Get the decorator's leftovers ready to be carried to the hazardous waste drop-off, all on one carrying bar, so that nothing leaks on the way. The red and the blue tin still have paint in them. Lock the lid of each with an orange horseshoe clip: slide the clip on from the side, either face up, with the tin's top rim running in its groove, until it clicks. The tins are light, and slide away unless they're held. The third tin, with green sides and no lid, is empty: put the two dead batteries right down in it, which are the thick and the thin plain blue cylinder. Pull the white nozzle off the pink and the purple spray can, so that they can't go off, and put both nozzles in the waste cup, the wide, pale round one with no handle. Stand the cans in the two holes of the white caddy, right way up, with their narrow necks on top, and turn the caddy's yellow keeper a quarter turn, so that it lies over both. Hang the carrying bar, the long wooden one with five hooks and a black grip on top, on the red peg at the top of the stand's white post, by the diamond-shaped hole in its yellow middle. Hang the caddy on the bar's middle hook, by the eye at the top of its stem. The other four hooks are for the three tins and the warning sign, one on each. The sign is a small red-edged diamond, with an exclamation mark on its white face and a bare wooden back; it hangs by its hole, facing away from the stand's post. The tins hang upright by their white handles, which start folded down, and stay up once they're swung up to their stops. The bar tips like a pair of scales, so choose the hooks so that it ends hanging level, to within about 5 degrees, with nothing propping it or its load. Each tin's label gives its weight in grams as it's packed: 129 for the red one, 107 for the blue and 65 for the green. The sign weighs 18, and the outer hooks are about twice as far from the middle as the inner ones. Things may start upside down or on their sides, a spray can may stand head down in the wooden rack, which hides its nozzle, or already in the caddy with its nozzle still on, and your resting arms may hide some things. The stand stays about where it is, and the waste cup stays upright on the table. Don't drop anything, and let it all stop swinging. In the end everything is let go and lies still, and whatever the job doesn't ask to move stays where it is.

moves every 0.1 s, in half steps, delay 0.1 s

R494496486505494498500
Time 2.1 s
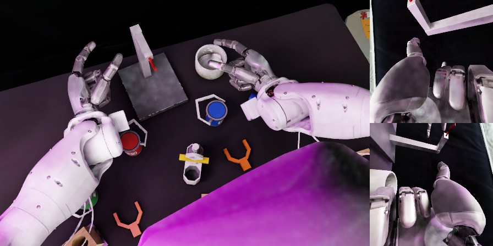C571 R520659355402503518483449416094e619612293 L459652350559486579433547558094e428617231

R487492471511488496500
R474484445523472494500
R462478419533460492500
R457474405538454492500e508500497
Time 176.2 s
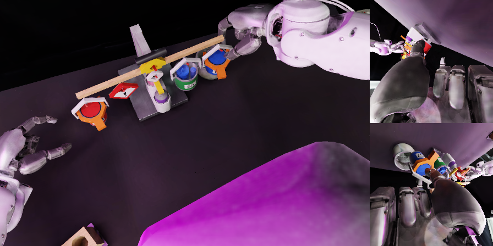C571 R525654356468594492519499402021e619590299 L423676307564564543444501583065e417607200

hold
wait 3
R504488506
R507474512
R517462520
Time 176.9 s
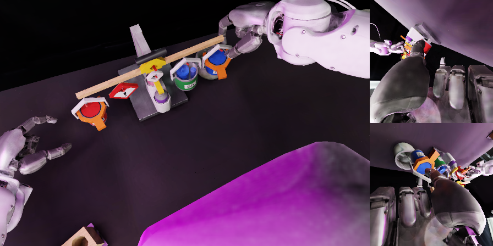C571 R526652357468594492519499402021e620590299 L423676307564564543444501583065e417607200

R524454523
R547472527
R567490531
R585498535
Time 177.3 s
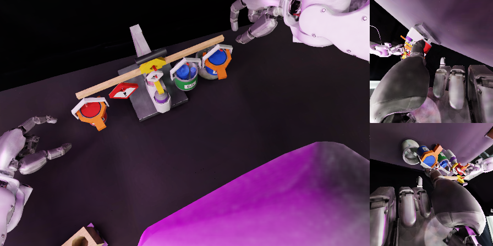C571 R534646362468594492519499402021e623587297 L423676307564564543444501583065e417607200

R593500537
R567502526
R539500515
R519500507
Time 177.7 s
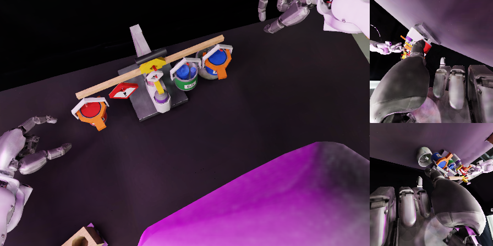C571 R550645369468594492519499402021e629586294 L423676307564564543444501583065e417607200

R505500503
hold
hold
hold
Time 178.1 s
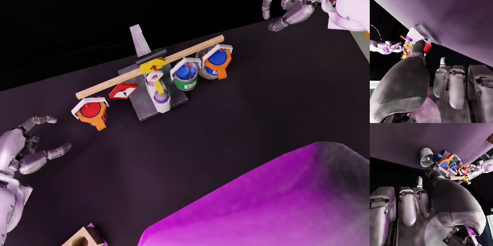C571 R551645369468594493519499402021e629586294 L423676307564564543444501583065e417607200

hold
hold
hold
hold
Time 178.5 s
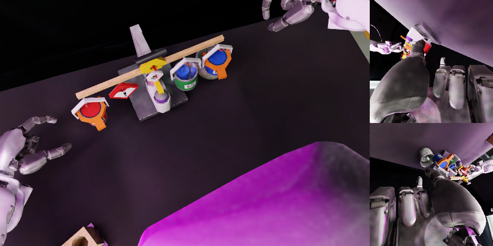C571 R551645369468594492519499402021e629586294 L423676307564564543444501583065e417607200

hold
hold
hold
hold
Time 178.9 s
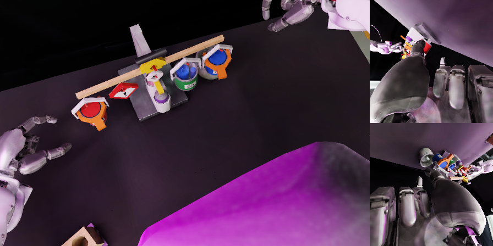C571 R551645369468594492519499402021e629586294 L423676307564564543444501583065e417607200

hold
hold
hold
hold
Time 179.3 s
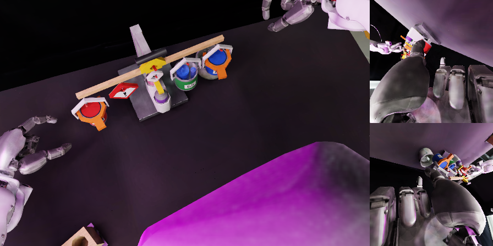C571 R551645369468594492519499402021e629586294 L423676307564564543444501583065e417607200

done
